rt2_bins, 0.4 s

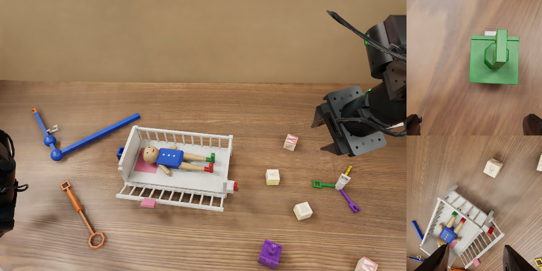R 340 -188 272, 33 27 -91, -85 -34 -41, 39. L 235 502 66, -24 43 -87, 92 38 -7, 68. Camera 7 -5 703, 60 6 -80, 5 -100 -4

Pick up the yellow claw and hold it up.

0 128 128 128 128 128 128 145 128 128 129 128 127 128 61
